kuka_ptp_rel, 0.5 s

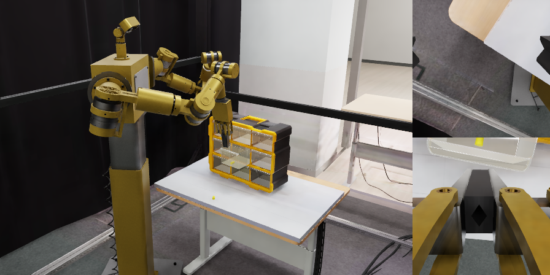R joints -15 93 47 -62 48 110 -2, 423 -8 247, 12 20 -97, 90 -44 2, 0. L joints 33 49 -64 -115 -77 134 -70, 359 482 197, 4 -2 -100, 3 -100 2, 91. Camera 518 -1773 921, -10 93 -34, 99 11 0

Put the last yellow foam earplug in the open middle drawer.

R: PTP_REL {A1 -7.85, A2 -3.41, A3 -8.59, A4 -1.61, A5 2.31, A6 -1.85, A7 -19.45}
R: GRIP(40.0)
